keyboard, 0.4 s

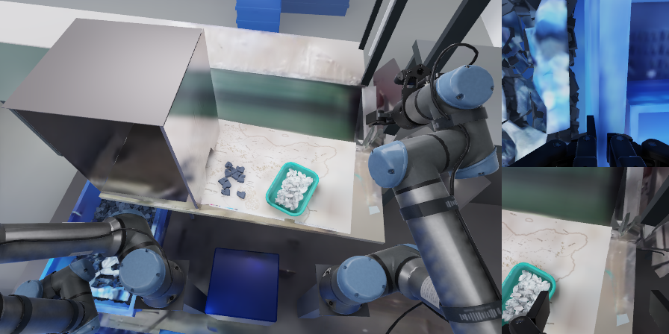R 379 602 511, 3 88 48, 100 -1 -4, 87. L -641 1171 106, 1 100 0, -13 1 -99, 9. Camera 1035, 0 85 52, 100 0 0

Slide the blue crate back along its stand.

L> d1 r2 w19 x9
